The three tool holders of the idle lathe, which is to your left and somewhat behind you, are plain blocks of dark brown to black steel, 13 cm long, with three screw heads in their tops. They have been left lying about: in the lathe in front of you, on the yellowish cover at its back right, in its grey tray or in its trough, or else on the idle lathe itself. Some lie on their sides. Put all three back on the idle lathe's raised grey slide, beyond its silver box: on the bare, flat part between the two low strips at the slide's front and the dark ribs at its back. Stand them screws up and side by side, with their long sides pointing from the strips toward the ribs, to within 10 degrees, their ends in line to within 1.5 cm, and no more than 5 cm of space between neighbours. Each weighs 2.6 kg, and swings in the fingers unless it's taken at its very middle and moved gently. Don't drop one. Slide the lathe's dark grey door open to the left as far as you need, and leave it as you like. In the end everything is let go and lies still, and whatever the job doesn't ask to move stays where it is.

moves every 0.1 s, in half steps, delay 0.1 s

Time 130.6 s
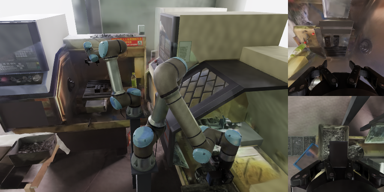C528 R602720421499600501485499599052 L357654726492581558401500486083

R460380521499496498490
R460380521499494498490
R462378521
R463380523497496497490
R461380525497496497490
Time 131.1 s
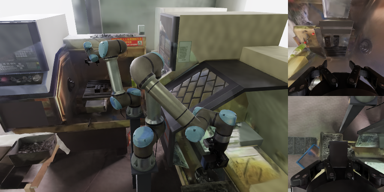C528 R592694427499600501482499598052 L357654726492581558401500486083

R461382532498494499490
R460382536
R460386544499496498490
R459388547499496496490
R459392555499494496490
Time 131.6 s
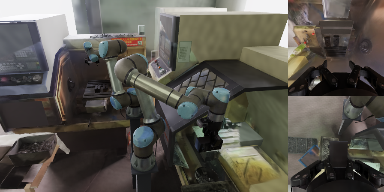C528 R582669435499600501479499598052 L357654726492581558401500486083

R460394559
R462398566499496498490
R462400571499496498490
R463406577499494498490
R462408579
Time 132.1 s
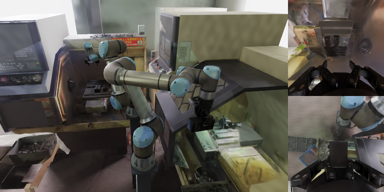C528 R572647450499600501475499597052 L357654726492581558401500486083

R463414585498496499490
R462416587498496499490
R464422593499494498490
R464422593
R464424595499496498490
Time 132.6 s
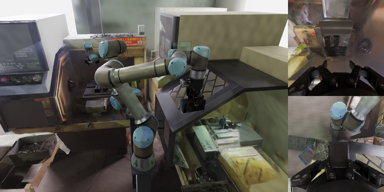C528 R563629470499600500472500596052 L357654726492581558401500486083

R464422595499496498490
R466426593499494498490
R467428590
R471436581499496498490
R472442572
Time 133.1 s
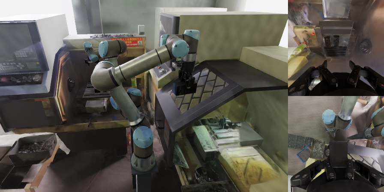C528 R555613491499600500468500595052 L357654726492581558401500486083

R477452560499496498490
R480456553
R487466541
R488472532
R495484518
